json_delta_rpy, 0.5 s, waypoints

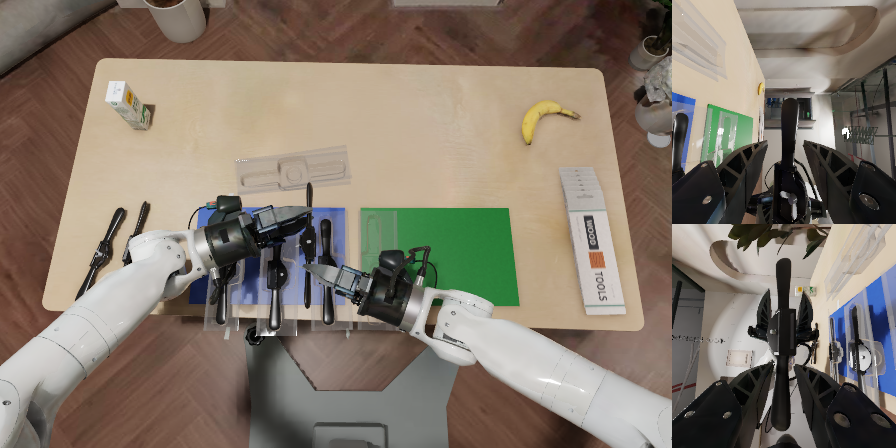R 415 89 171, 30 96 1, 4 0 -100, 23. L 508 109 174, 40 -92 0, 0 0 100, 42. Camera 293 32 854, 29 3 -96, 7 -100 -1

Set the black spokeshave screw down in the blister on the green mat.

{"right": {"position": {"x": 1.4, "y": -19.4, "z": -3.1}, "rotation": {"roll": -1.8, "pitch": -0.1, "yaw": 0.0}, "grip": 0.00}, "left": {"position": {"x": -7.4, "y": 32.6, "z": -4.4}, "rotation": {"roll": 5.0, "pitch": -2.4, "yaw": -3.2}}}
